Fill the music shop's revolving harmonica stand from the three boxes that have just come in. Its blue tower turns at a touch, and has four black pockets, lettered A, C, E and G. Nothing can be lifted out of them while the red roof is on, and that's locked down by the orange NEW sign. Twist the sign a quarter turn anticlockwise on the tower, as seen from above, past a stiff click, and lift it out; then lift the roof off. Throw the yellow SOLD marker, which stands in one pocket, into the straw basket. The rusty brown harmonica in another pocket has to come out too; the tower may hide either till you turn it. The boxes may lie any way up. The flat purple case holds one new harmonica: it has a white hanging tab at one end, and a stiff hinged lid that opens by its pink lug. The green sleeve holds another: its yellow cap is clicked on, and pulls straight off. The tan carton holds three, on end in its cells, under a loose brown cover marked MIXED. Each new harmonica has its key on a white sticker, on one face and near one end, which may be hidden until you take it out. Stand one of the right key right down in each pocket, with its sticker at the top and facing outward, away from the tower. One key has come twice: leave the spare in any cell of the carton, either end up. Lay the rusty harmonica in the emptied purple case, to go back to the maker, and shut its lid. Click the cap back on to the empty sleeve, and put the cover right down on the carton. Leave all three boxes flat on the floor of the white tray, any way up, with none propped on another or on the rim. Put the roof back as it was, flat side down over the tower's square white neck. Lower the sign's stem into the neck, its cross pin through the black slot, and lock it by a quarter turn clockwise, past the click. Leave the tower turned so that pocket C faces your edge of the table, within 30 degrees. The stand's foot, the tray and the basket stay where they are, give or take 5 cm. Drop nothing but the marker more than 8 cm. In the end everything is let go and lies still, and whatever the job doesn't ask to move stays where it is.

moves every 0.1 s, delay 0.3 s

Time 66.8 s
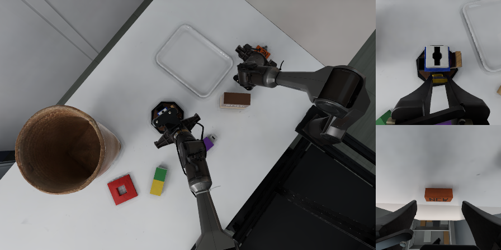C587 R569723326539576552420501559084 L486706260470587540582501558025

L524454467510506500490
L524450467515508501490
L520445473519508502490
L510443481522507504490
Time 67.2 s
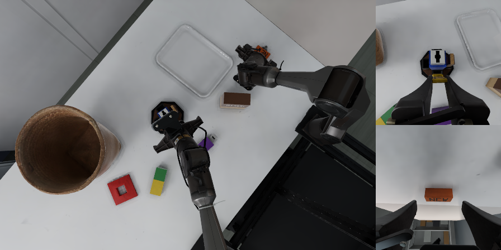C587 R569723326539576552420501559084 L488694256470584545583499556025

L502444484523505505490
L490446486523501506490
L483448486523499507490
L475450485522496508490
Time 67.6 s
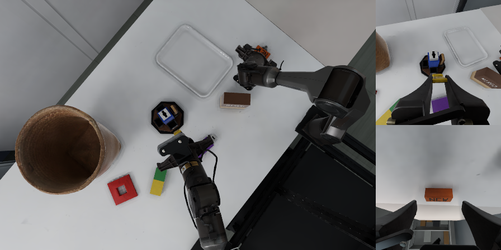C587 R569723326539576552420501559084 L493676247472572564588492547025

L469452484521494509490
L461455482520492510490
L456458480519490511490
L458466480515490510490
